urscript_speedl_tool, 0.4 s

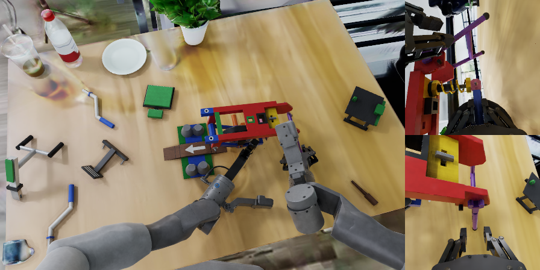R 254 783 324, 21 63 74, 88 -45 13, 27. L 149 824 362, 60 2 80, -4 100 0, 12. Camera 878, 0 90 43, 100 0 0

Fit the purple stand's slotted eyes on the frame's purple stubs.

speedl(in_tool([-0.001, 0.002, 0.056, 0.00, 0.00, 0.00]), a=5) # right
rq_move(157) # right
speedl(in_tool([0.000, 0.000, 0.000, 0.00, 0.00, 0.00]), a=5) # left
rq_move(255) # left
